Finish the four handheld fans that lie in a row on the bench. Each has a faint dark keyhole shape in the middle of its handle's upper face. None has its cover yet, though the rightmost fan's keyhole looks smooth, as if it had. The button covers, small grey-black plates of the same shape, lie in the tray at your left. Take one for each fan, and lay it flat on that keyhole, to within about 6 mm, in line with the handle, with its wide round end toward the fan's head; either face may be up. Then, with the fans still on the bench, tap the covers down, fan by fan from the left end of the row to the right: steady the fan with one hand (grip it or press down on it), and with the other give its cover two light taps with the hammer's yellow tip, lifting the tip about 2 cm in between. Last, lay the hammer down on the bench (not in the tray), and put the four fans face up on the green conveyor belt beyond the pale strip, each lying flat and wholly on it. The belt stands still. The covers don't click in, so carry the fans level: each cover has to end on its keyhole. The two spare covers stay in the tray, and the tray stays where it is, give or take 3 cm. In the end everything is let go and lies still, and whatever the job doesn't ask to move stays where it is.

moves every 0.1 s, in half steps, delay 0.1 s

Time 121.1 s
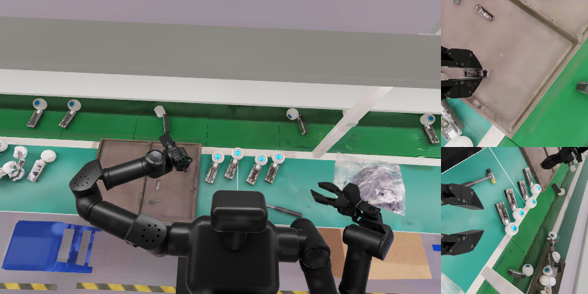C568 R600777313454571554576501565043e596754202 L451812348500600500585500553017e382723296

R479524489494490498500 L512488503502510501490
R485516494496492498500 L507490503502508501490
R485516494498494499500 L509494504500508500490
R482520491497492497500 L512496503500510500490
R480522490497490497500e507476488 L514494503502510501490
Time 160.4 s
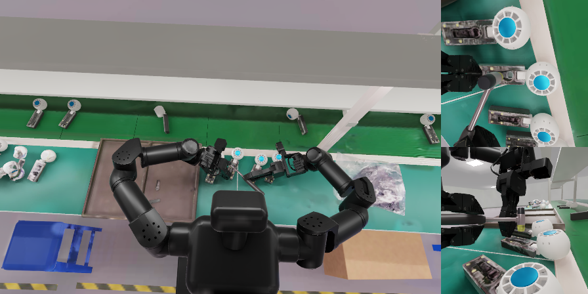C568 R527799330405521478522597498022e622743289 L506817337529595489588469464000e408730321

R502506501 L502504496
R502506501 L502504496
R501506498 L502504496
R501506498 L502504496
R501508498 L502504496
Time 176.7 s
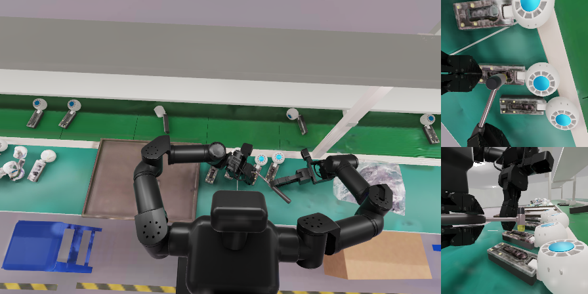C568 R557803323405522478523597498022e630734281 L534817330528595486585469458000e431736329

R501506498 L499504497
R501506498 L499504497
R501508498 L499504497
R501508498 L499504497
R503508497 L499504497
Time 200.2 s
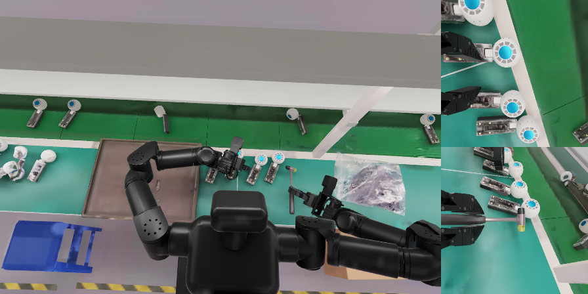C568 R583806319465579551587548486022e635686243 L523812349525595519590484459053e420741323

R497506503500506489490 L480500511508498508500
R497506503499504491490 L478500511508498508500
R498508504498506488490 L475500513511498509500
R500506506499508487490 L473500513511496509500
R495506507501506487490 L476500512509496510500
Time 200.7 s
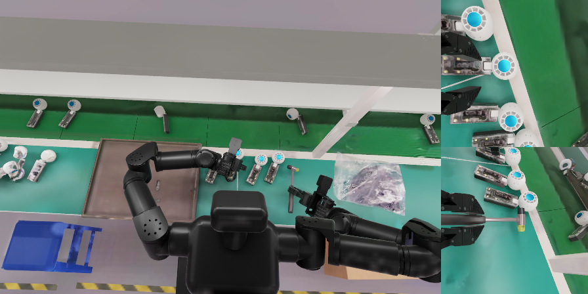C568 R584808320478583552591537480022e636691246 L517812352517594528592495461053e419740323

R496506505500506489490 L479500509508498508500
R498510506497508486490 L491500505
R500512511497510481490 Le500484506
R494510515499510482490 Le501480509
R494508515498508484490 L499496502
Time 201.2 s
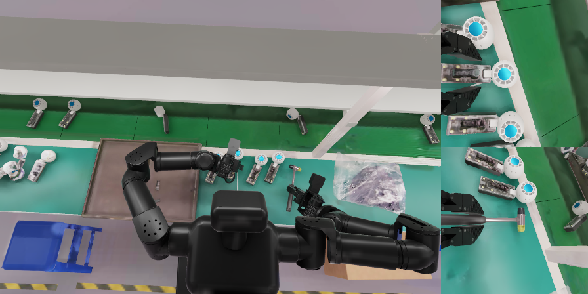C568 R585811322494586551593523472022e638699250 L514813354513594532592500462053e418739323

R495508513497508486490
R498508514500508485490
R497506512499506487490
R495504507499504493490
R497504507 Le503484508
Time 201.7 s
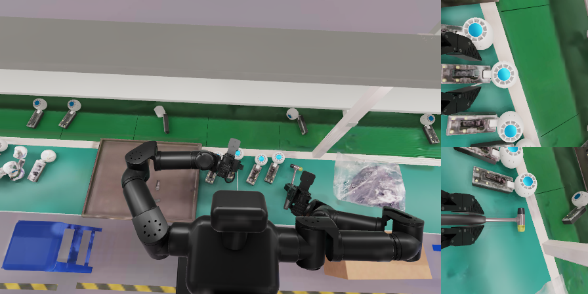C568 R585813324510587548593509465022e639712257 L514813354513594532592500462053e418738324

R501506507502502496490 Le503482508
R504506506500502496490
R499508502499502497490
R501506503500502496490
R500506504
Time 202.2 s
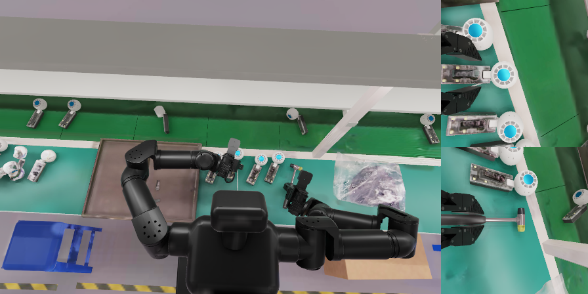C568 R585815325514587548593506463022e639716259 L514812354513594532592500462053e418736324

R499506502501502498490
R502504501 Le503484508
R500506500499502497490 Le505482509
R503506499
R499504502499500497490
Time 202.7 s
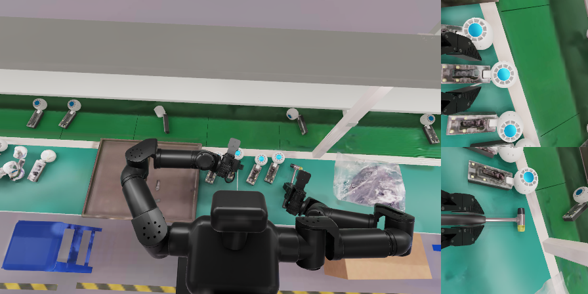C568 R585816325516587547592504462022e638719260 L514812354513594532592500462053e418734325

R501504503
R500502504501502498490
R503502503
R501504503501502498490
R502504501500502496490
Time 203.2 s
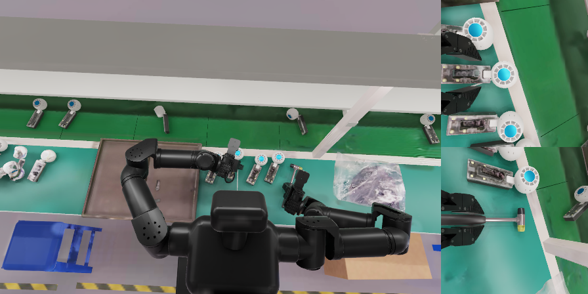C568 R585817326518587547592502461022e638721261 L514813354513594532592500462053e418734325

R500504500 Le504486506
Le504488506
hold
hold
hold
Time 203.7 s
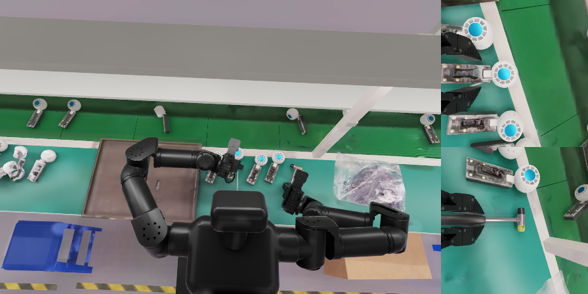C568 R585818326519586546592501461022e638723262 L514813354513594532592500462053e419732326

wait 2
R500504500
R500506500
R500506500
R500504500
R500504500498500499490
hold
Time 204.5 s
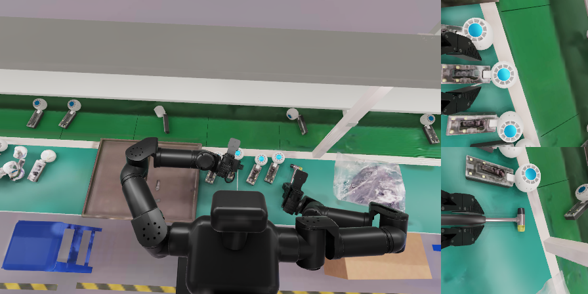C568 R585819325520587546592500461022e637724263 L514812354513594532592500462053e419732326

R499502502
R500502504
R501504503
hold
R497504501
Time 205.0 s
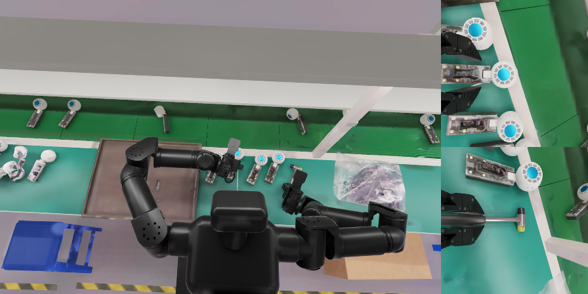C568 R586820326520587545592499460022e637724263 L514812354513594532592500462053e419732326

R497504501
R498504499
R500504500
R500506500
R500506500
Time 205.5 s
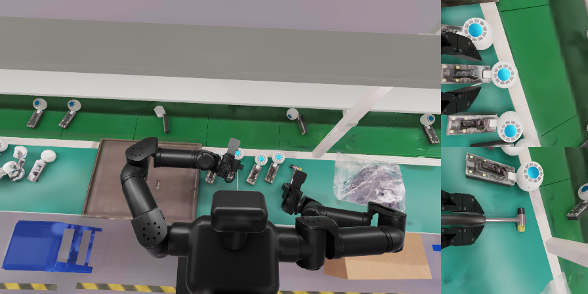C568 R585821326520587546592500461022e637725263 L514812354513594532592500462053e419732326

R498506499
R500500500
hold
hold
hold
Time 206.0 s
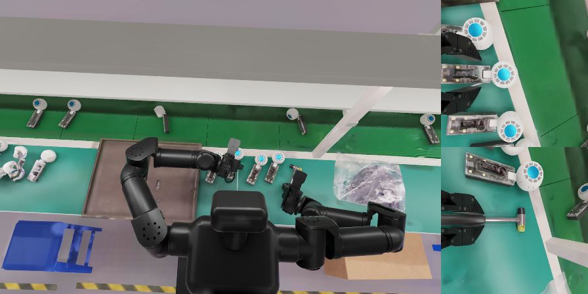C568 R585821326520587546592500460022e637725263 L514812354513594532592500462053e419732326

R500500500500500500515
R500500500500500500515
R500500500500500500513
R500500500500500500506
hold
hold
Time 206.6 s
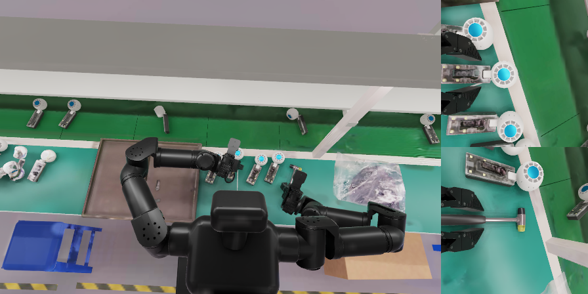C568 R585821326520587546592500460036e637724263 L514812354513594532592500462053e419732326

hold
hold
hold
R500498500
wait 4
R500482500
R500464500
R501456503
R501456503
R494470510500500500518
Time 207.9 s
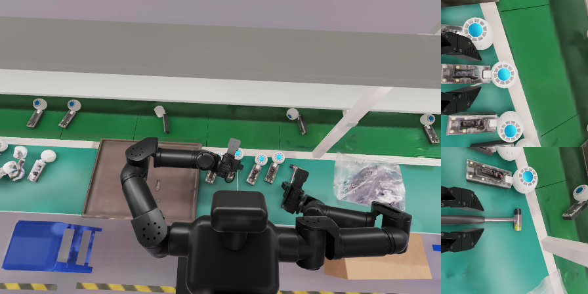C568 R585813325520587545592500460036e638722263 L514812354513594532592500462053e419732326

R485484520497500501518
R479492526497502503514
R480490528497502501506
R479492526497500501500
R479492526497500503500
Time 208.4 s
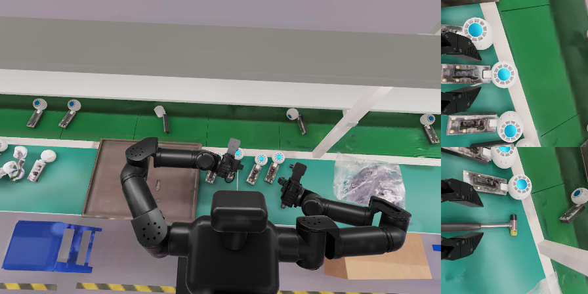C568 R581811330519589542591499460054e637723266 L514812354513594532592500462053e419732326

R485494522
R486496524499502502500
R483502521497502503500
R481502525
R480502527497500501500
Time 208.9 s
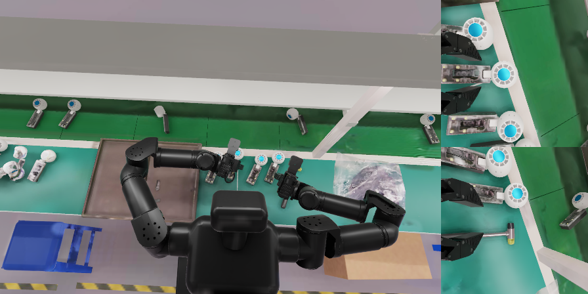C568 R577810335518590539591500459054e635728271 L514812354513594532592500462053e419732326

R479504524495502502500
R481502525
R484502524497500501500
R488502514
R489500515
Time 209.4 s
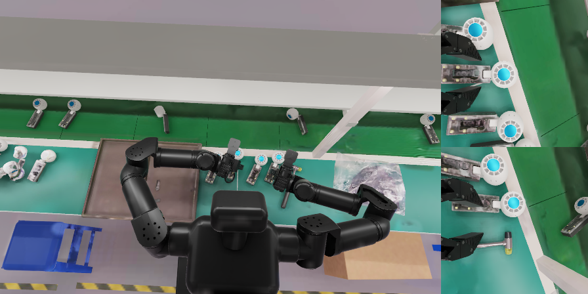C568 R573811340517592536591500458054e632732276 L514812354513594532592500462053e419732326

R490502513497502501500
R488502514
R489500515
R488502513497500501500
R491502511
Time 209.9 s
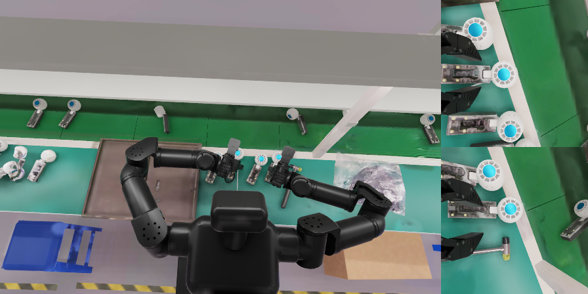C568 R570812343517593534591499458054e630734280 L514812354513594532592500462053e419732326

R493500512
R492502508
R492502508497500501500
R495502507
R496500509
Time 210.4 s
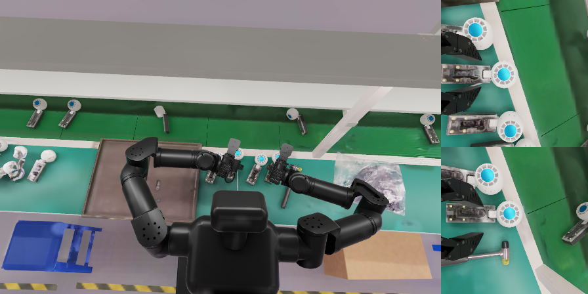C568 R569812345516593533591499458054e629736282 L514812354513594532592500462053e419732326

R495500507
R496500505e497492512
R496502505499502502500e498490514
R496502505
R498502506
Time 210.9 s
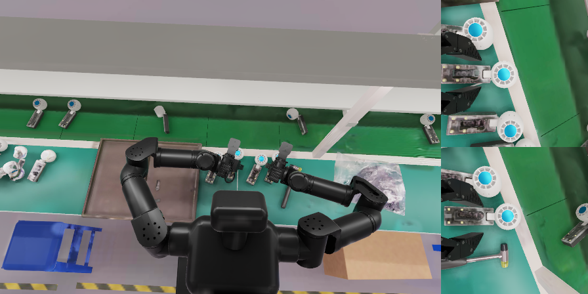C568 R568812346515593532590500457054e628735284 L514812354513594532592500462053e419732326

R494502504
R495502502
R497502503
R497502503498500499500
R497502503e497492514
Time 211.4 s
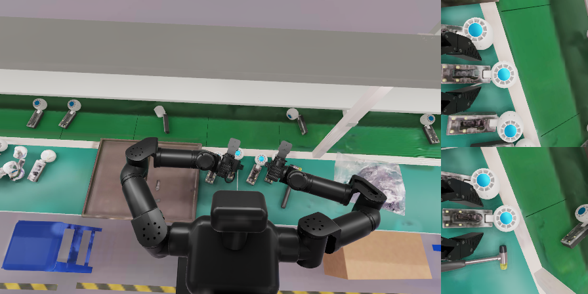C568 R567812347515593532590500457054e628735285 L514812354513594532592500462053e419732326

R497502503e499488513
R498502506
R497502503497500501500
hold
hold
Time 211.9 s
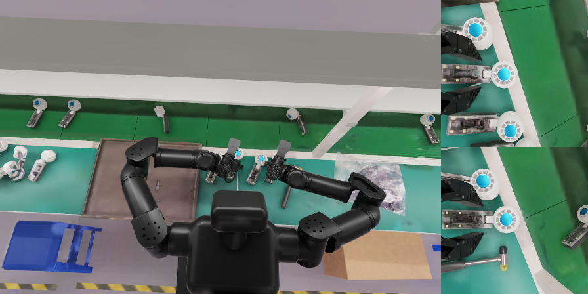C568 R566813348515594530590499457054e627734287 L514812354513594532592500462053e419732326

hold
hold
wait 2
R497502497494500504478
R497502492486500507478
R502500496487502505483
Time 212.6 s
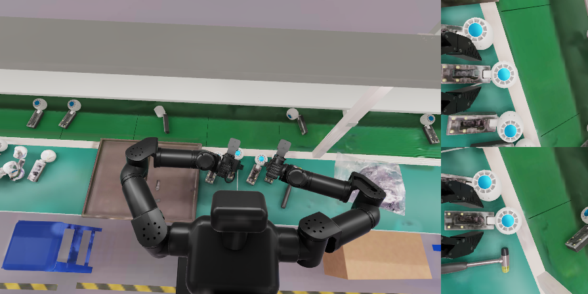C568 R565813346512596525590500457039e627733288 L514812354513594532592500462053e419732326

R503500499490502504493
R500502496489500506500
R499500497490500504500
R503498499492500503500
R499500497492500503500e501482509
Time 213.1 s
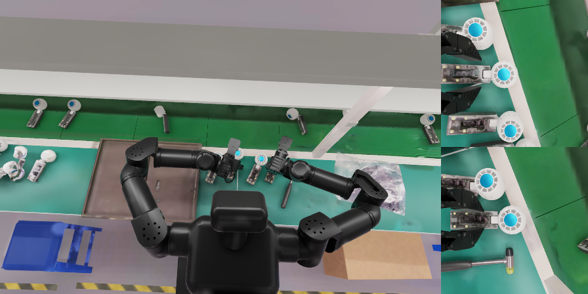C568 R565814345508598517590500457032e627732289 L514812354513594532592500462053e419732326

R499500497491502505500e501482509
R503500497492502503500
R505502498
R503502497495500502500
R500502496492500503500
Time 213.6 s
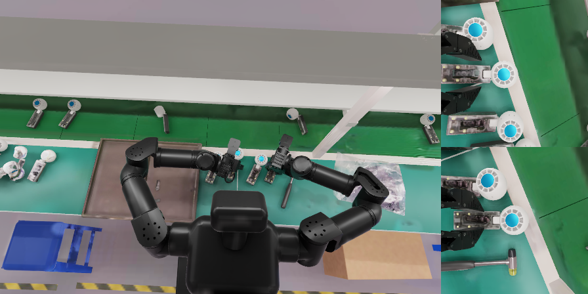C568 R564814344504599509590500457032e627729290 L514812354513594532592500462053e419732326

R501500498492500503500
R499500497492500503500
R499500497492500503500e498484510
R499500497491500505500e498484510
R503500499492500503500
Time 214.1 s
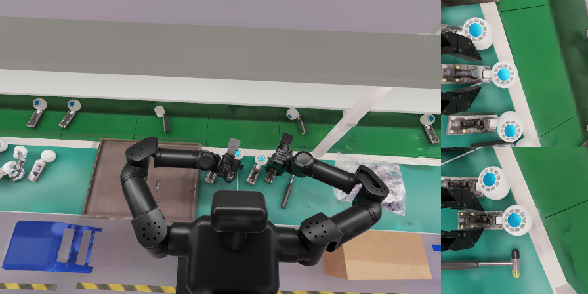C568 R564814343501600502590500457032e627728291 L514812354513594532592500462053e419732326

hold
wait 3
R499502497
R499504497
R499506497
R501506498
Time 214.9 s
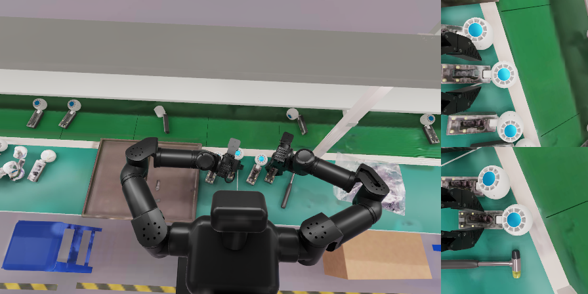C568 R564814343500600500590500457032e627727292 L514812354513594532592500462053e419732326

R501508498
R501506498
R501506498
R500506500e500490506
R501508498e500488506
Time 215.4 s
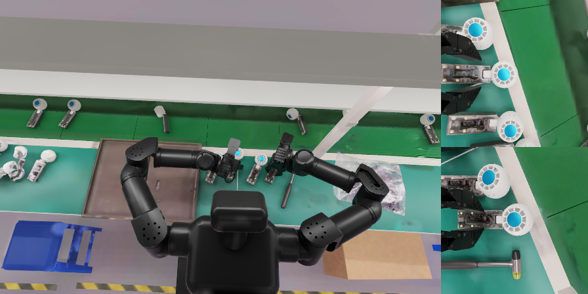C568 R564816343500600500590500457032e627728292 L514812354513594532592500462053e419732326

hold
R500504500
R499504502
R499504502
R500504500
